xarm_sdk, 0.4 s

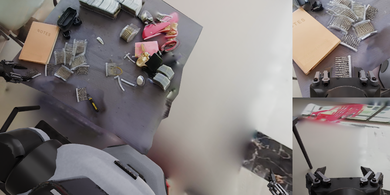R 417 -448 100, 75 32 -58, 38 -93 -3, 90. L 144 624 26, 43 -16 -89, -35 -94 0, 56. Camera 148 -28 970, 22 16 -96, 59 -80 0
right.set_servo_cartesian([417.2, -447.5, 99.6, -177.3, -54.5, 20.0])
right.set_gripper_position(850)
left.set_servo_cartesian([144.0, 623.6, 26.0, -179.9, -27.6, -20.7])
left.set_gripper_position(532)

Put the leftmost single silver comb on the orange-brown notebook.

left.set_servo_cartesian([146.3, 621.2, 9.5, -180.2, -27.9, -20.7])
left.set_gripper_position(500)
